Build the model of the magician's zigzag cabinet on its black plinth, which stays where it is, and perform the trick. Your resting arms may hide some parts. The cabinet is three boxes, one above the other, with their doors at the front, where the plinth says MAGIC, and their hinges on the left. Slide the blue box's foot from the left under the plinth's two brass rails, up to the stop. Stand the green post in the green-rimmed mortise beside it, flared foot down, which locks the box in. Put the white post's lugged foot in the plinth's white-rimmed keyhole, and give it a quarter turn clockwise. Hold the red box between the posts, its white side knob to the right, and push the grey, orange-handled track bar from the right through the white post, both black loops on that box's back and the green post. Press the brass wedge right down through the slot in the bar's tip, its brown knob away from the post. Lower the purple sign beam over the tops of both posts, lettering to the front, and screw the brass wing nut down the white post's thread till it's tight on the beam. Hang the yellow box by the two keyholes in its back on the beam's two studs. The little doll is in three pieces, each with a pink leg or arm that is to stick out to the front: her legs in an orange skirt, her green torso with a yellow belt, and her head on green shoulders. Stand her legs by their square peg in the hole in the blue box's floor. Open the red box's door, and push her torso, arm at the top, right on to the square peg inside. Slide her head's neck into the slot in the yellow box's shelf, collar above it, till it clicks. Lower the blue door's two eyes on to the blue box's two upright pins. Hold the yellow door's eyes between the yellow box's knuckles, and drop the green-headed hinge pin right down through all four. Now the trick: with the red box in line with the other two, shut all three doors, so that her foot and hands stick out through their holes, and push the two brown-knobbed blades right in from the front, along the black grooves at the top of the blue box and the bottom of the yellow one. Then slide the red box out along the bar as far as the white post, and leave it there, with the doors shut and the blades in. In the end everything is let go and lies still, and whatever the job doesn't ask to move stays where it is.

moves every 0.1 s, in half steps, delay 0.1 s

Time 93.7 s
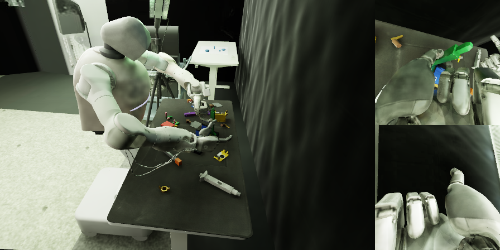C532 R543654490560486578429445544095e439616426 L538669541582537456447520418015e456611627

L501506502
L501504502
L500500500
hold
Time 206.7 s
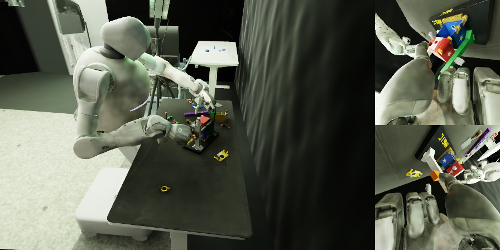C532 R504669492540575553418503558035e386654455 L523667549478569431596500471092e447617632

hold
hold
L505470515
L509440531
L508460523
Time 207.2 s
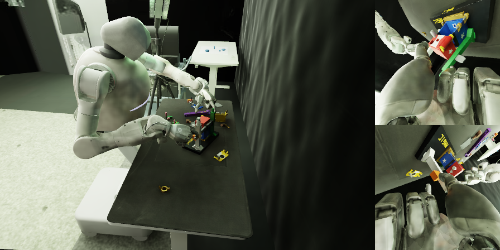C532 R504669492539575553418503558035e386654454 L524663551478569431595501470092e447616633

L502492505
hold
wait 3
L503486538e489492514
L504456605e470478537
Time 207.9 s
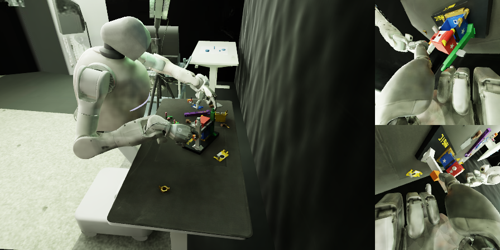C532 R504669492539575553418503558035e386654454 L525659554478569431596500470092e446614635

L503450617e467474539
L501478556e484488518
L500496511
hold
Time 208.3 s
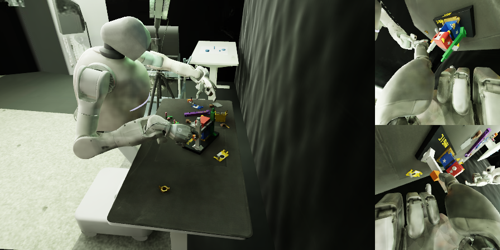C532 R504669492539575553418503558035e386654454 L525652570479569431596500471092e442611641

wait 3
L501508497504500498500e502500499
L505532491509502496500e509502492
L510558483519506494500e522504481
L514578477530508489500e534504472
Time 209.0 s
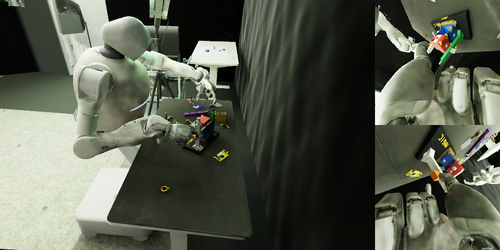C532 R504669492539575553418503558035e386654454 L526658569479574436595501469092e444611639

L518592472538512483500e541504465
L521600473545518478500e548500455
L525596478549524472500e552494449
L535582485552530469500e552488444
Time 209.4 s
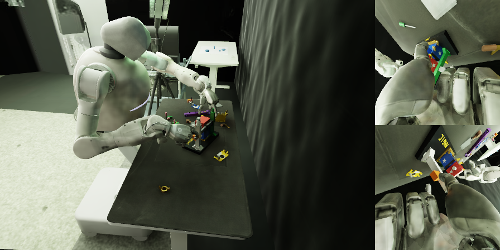C532 R504669492539575553418503558035e386654454 L530680565485592464591499458092e452611631

L545564493554534463500e553482442
L552546499552538460500e547478442
L559526505551540458500e543474444
L561506506546540460500e539472448
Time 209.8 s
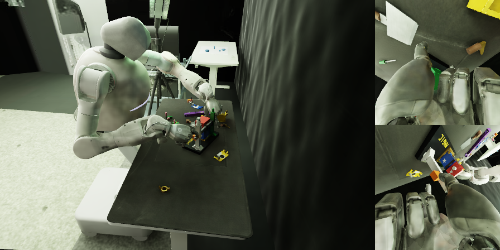C532 R504669492539575553418503558035e386654454 L540694566509599506575497434092e463607619

L560490507541538465500e531472451
L553482505536532471500e524476461
L542482501526526480500e517482469
L526488500514516487500e510488483
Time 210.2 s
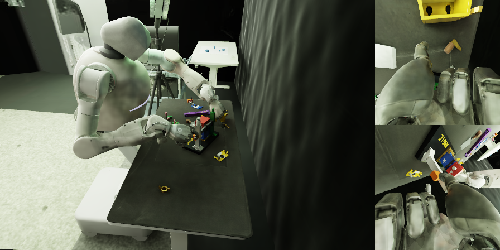C532 R504669492539575553418503558035e386654454 L552693569537588528555503417092e469602610

L508494499505506496500e502496495
hold
hold
hold
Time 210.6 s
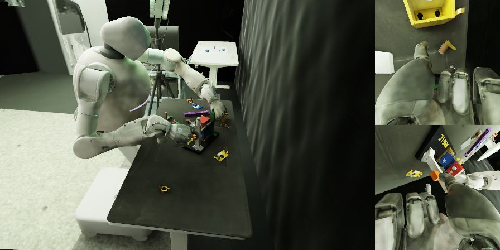C532 R504669492539575553418503558035e386654454 L554692569542586530551505414092e470601608

hold
L503512503500498500460
L505524507503496501460
L503522501501496502468
